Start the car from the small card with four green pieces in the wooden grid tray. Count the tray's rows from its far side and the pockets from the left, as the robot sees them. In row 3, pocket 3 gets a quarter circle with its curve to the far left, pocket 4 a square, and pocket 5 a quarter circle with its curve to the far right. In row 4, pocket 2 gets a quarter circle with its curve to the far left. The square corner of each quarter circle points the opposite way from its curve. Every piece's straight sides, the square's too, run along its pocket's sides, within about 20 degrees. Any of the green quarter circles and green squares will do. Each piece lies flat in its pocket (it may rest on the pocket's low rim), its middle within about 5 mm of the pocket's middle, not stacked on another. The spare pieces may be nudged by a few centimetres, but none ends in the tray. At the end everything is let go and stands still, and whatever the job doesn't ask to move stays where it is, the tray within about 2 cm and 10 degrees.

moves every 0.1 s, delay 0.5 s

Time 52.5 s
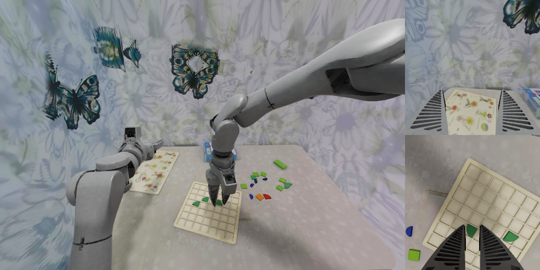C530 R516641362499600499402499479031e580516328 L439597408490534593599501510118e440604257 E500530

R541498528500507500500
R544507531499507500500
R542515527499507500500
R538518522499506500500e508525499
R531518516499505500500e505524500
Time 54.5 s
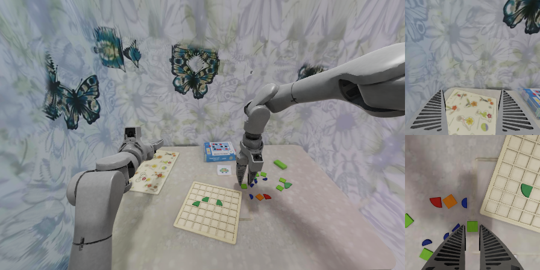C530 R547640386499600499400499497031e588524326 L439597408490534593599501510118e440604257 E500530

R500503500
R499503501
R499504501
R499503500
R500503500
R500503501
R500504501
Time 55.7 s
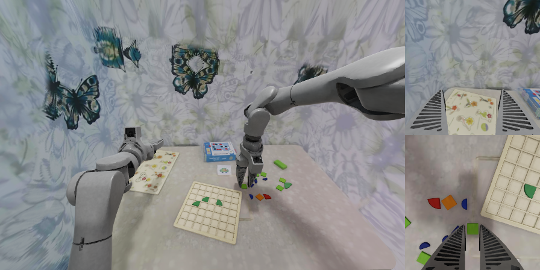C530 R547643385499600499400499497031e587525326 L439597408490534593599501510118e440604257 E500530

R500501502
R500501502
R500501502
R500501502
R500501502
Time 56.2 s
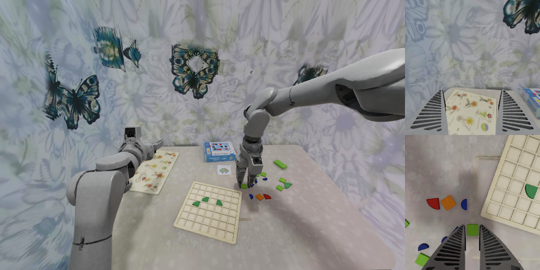C530 R547644385499600499400499497031e587526326 L439597408490534593599501510118e440604257 E500530

R500501502
R500501502
R500501502
R500501502
R500501502
R500501502
R500501502
R500501502500500500487
R500501502500500500487
R499501500500500500494
R498501500500500500495
R499501500500500500495
R499501500500500500495
R499501500500501500505
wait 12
R498493500
R498484499501500501500
R493477498501494501500
R490476497501490500500
R481476491500482500500
R475477487500477500500
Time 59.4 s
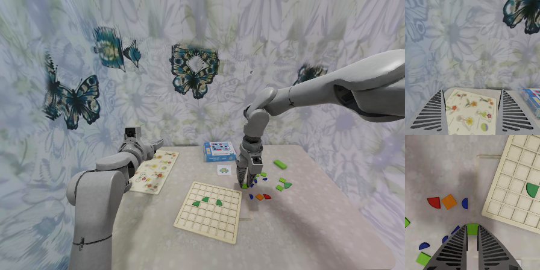C530 R547643386500600499400500497022e587526327 L439597408490534593599501510118e440604257 E500530

R470486483500472500500
R468494481500469500500
R467499478499469500500
R468502476498469499500
R468505476498469499500
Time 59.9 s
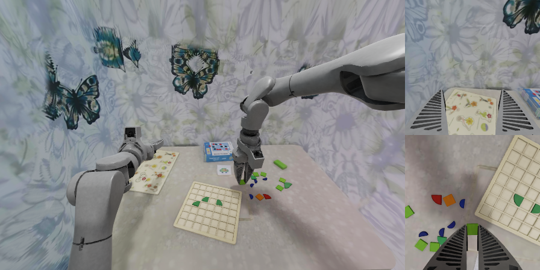C530 R541634383499600500402499479022e586520327 L439597408490534593599501510118e440604257 E500530

R467507475498468499500
R471513476498472499500e480493503
R473516478499475499500e481488502
R477512490501479500500
R480511491500483501500
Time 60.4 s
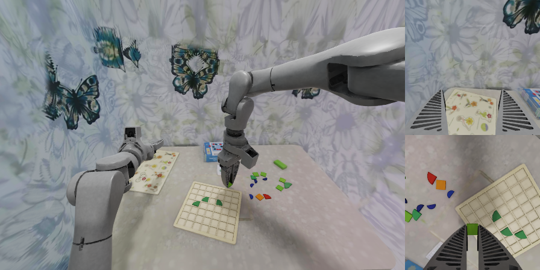C530 R525631376499600500427500432022e578520329 L439597408490534593599501510118e440604257 E500530

R490510493500490500500
R494508494500494500500e491491500
R499508498500497499500e493491500
R497503501
R499504500
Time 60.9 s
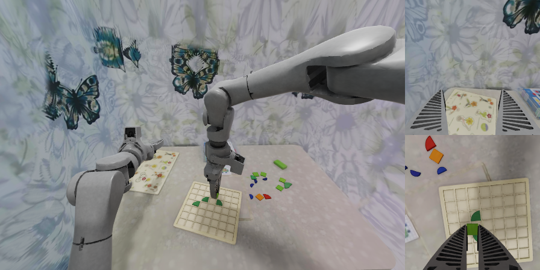C530 R511637367500600499463499407022e569519330 L439597408490534593599501510118e440604257 E500530

R501505500
R501505500
R501505500
R501504500
R502503500e499495500
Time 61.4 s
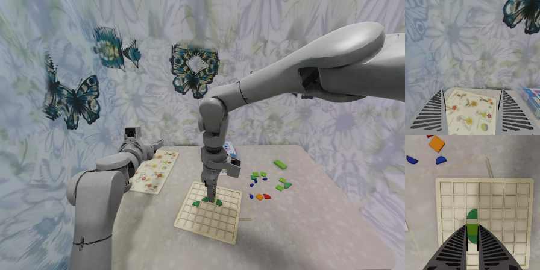C530 R509640366500600499471499404022e566518330 L439597408490534593599501510118e440604257 E500530

R502502500e499494500
hold
hold
hold
hold
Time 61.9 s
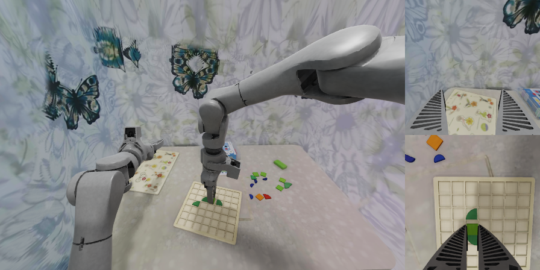C530 R509642365500600499471499404022e566518330 L439597408490534593599501510118e440604257 E500530

hold
hold
hold
R501499501
R502499501
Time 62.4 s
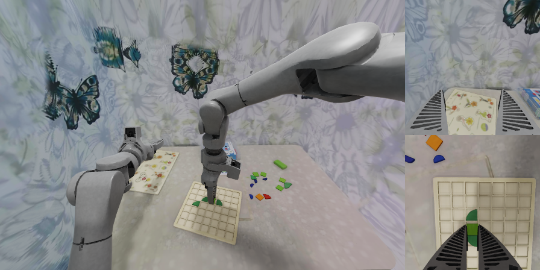C530 R509642366500600499471499404022e565517330 L439597408490534593599501510118e440604257 E500530

R502499500
hold
hold
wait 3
R501500501500500500514
R500500501500500500509
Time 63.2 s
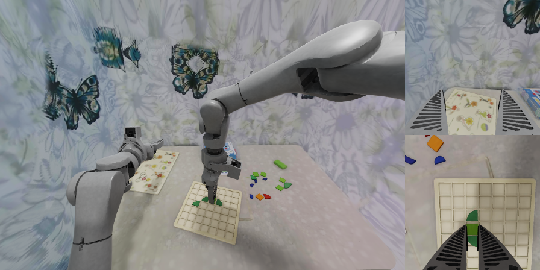C530 R510642366500600499471499404022e566517330 L439597408490534593599501510118e440604257 E500530

R500500501501500500505
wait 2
R498499499
R499492499
R499484499
R495473501
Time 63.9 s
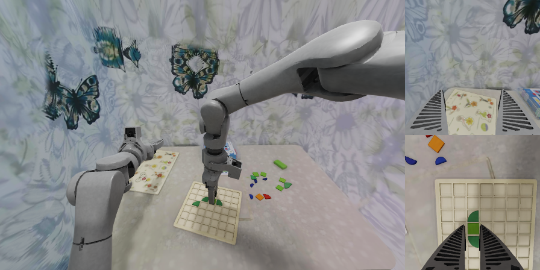C530 R510642366501600499471500404031e566517330 L439597408490534593599501510118e440604257 E500530

R492466502
R488464504
R486466505e482475495
R487474505e482479495
R490481507
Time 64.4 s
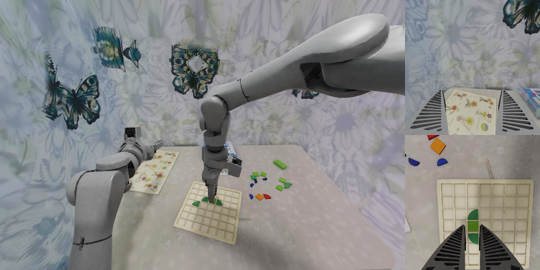C530 R509638366500600499471499404031e566514330 L439597408490534593599501510118e440604257 E500530

R495491503
R501497501
R503500500
R502500500
R502500500
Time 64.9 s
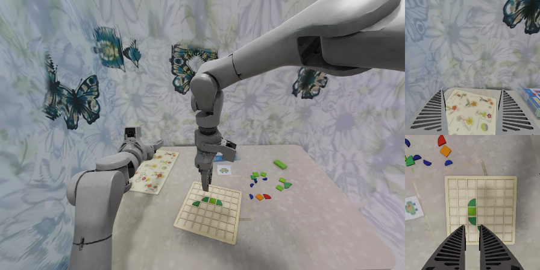C530 R503623367500600499471499404031e561505328 L439597408490534593599501510118e440604257 E500530

R503500500
hold
hold
hold
hold
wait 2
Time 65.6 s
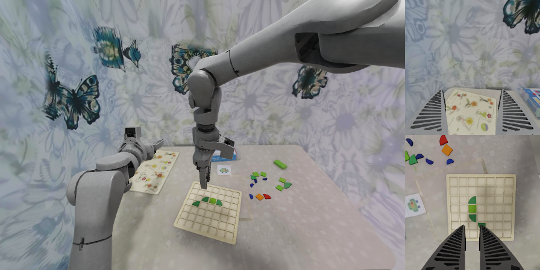C530 R502621368500600499471499404031e559504328 L439597408490534593599501510118e440604257 E500530

hold
hold
hold
hold
hold
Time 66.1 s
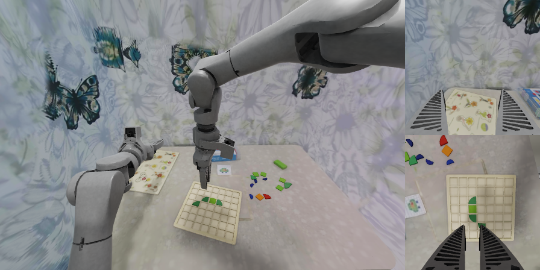C530 R502621368500600499471499404031e559504328 L439597408490534593599501510118e440604257 E500530

hold
hold
hold
hold
hold
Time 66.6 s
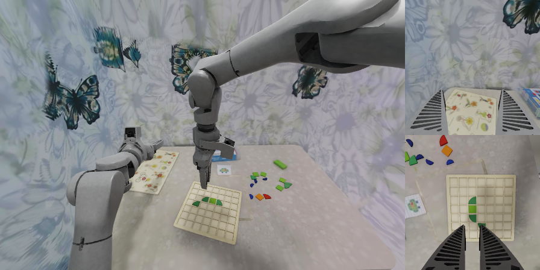C530 R502621368500600499471499404031e559504328 L439597408490534593599501510118e440604257 E500530

done
